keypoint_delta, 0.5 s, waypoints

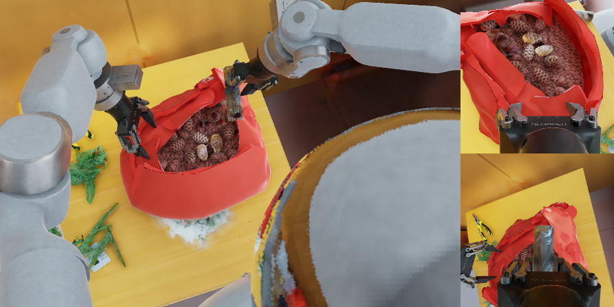R 8 1030 550, -39 92 10, 92 38 9, 35. L -172 1136 483, 34 93 -15, -12 -12 -99, 78. Camera 1289, 0 93 37, 100 0 0

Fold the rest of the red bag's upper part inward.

R500500500532513503468487497 L496426485503510526502491518
